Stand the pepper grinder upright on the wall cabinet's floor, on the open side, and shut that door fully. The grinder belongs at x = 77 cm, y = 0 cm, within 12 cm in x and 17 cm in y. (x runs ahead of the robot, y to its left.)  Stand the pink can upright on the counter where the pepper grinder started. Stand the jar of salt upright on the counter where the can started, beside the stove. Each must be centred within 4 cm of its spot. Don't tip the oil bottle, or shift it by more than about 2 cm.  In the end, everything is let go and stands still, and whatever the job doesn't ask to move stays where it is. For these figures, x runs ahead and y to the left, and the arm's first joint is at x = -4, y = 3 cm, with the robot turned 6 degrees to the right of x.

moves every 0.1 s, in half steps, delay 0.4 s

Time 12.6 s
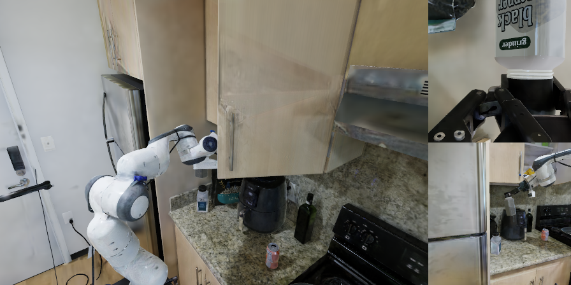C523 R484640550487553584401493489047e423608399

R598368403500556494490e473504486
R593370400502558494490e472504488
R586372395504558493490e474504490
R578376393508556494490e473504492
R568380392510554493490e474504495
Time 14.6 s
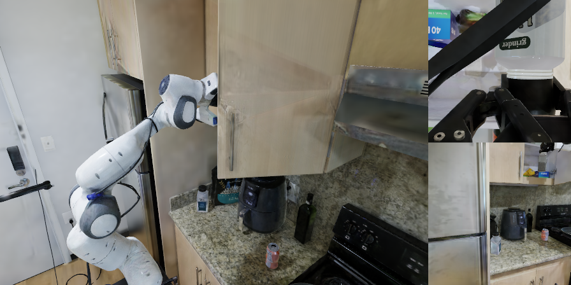C523 R529556489579531553444500583047e409611391

R508510494499504504490
R505508495
R502504499
hold
hold
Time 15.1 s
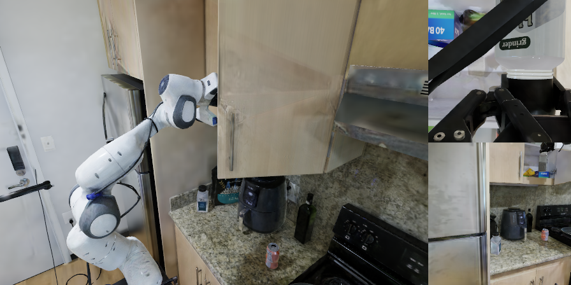C523 R529557488580532551446500584047e409611392

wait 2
R527498516
R554496528
R556496528
R573492537
R582486542
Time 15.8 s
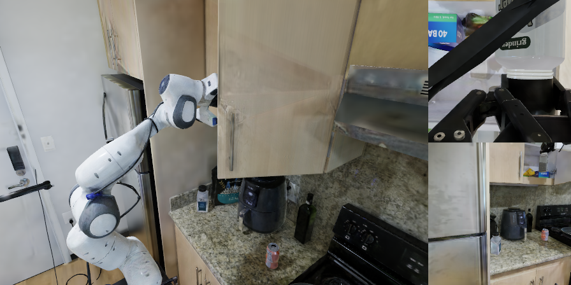C523 R530558488580533550447500585047e410611392

R589480546
R573480537
R576480540502498494490
R577480545502496494490
R584478549502496494490
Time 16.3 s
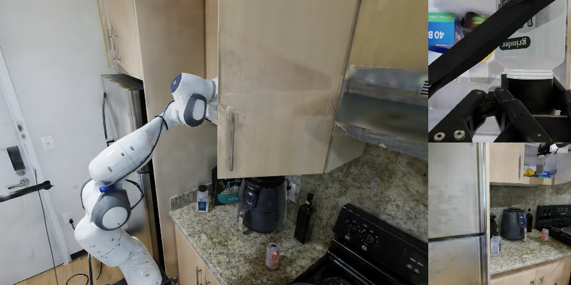C523 R540559493580535549448499585047e417609398

R570480541500496494490
R572480546500494494490
R575480550500494494490
R582480556502494494490
R565482548501494496490
